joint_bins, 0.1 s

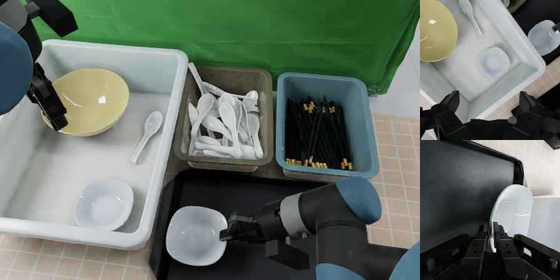R joints -181 -85 152 -153 -46 174, 282 -2 56, -4 69 -72, -5 72 70, 7. L joints -203 -116 111 -85 -91 17, 334 303 351, 0 -2 -100, -64 -77 1, 85. Camera 4 -2 792, 57 8 -82, 14 -99 0

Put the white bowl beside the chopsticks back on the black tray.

128 129 128 127 128 128 1 128 128 128 128 128 128 255
